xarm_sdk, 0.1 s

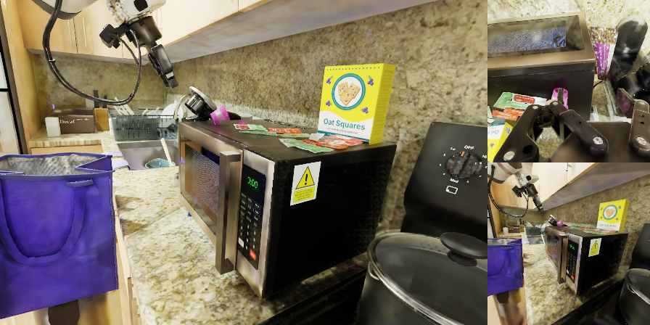R 723 178 391, 45 -16 -88, 37 93 2, 73. Camera 322 -461 391, 72 63 -28, 67 -74 7
arm.set_servo_cartesian([722.7, 178.1, 391.5, 178.5, 28.6, 157.4])
arm.set_gripper_position(705)

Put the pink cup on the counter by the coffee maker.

arm.set_servo_cartesian([745.3, 156.0, 389.2, 178.9, 28.0, 153.6])
arm.set_gripper_position(699)
